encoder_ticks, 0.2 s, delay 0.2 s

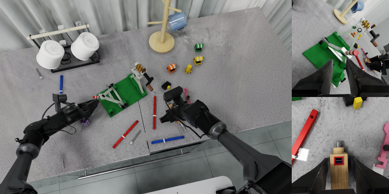R joints 19 99 -65 -5 36 13, 373 -164 13, 37 10 -92, 25 -97 0, 41. L joints 2 110 -67 -92 59 77, 447 146 81, 47 -81 -34, -49 -56 67, 22. Camera 141 -2 759, 39 -7 -92, -20 -98 -1
2262,3170,1313,1986,2459,2198,41,2070,3304,1285,996,2720,2919,22

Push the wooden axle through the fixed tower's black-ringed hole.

2262,3169,1310,1984,2462,2199,0,2070,3304,1285,996,2720,2919,23
